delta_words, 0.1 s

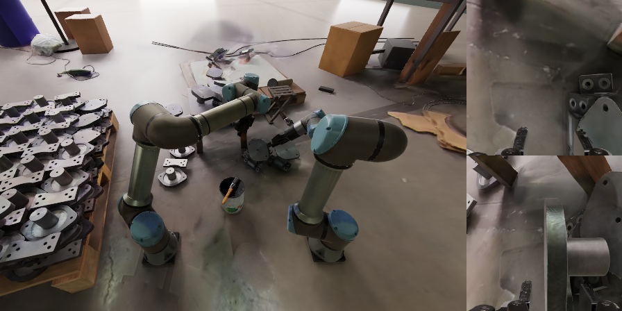R 229 769 854, -70 71 7, 63 57 52, 42. L 55 697 879, -10 99 -8, 77 13 63, 41. Camera 954, 0 71 71, 100 0 0

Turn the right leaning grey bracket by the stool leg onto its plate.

R left 18 down 19 away 1 tipnear 1 tipleft 1 close 1 L right 0 tipaway 0 open 1
